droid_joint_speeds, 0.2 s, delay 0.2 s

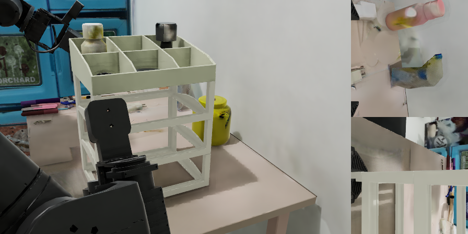R joints -1 -47 31 -45 -26 -54 81, 242 -282 39, -7 86 -50, 100 8 0, 8. L joints 36 10 7 -135 6 38 -8, 380 244 136, 81 -9 -57, -14 -99 -3, 108. Camera 177 -774 374, 36 86 -37, 93 -37 2

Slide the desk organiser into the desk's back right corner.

[0.25, -0.13, -0.05, -0.31, 0.02, 0.14, -0.36, 1.00, 0.00, 0.00, 0.00, 0.00, 0.00, 0.00, 0.00, 0.00]
